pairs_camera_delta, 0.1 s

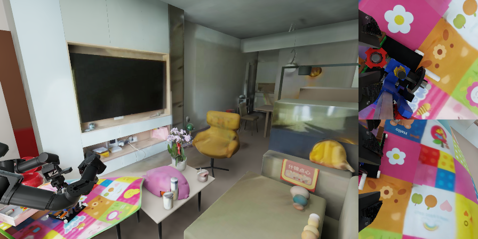R -687 481 1292, -20 72 67, 95 31 -5, 46. L -872 588 1293, 35 90 26, 23 19 -95, 40. Camera 1021, 0 -97 -24

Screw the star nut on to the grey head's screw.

R: position x=+0 y=+0 z=+0 rotation rx=+0.0 ry=-0.1 rz=+0.0 grip=+1 | L: position x=+0 y=-1 z=+2 rotation rx=+0.2 ry=-0.3 rz=+0.0 grip=-1
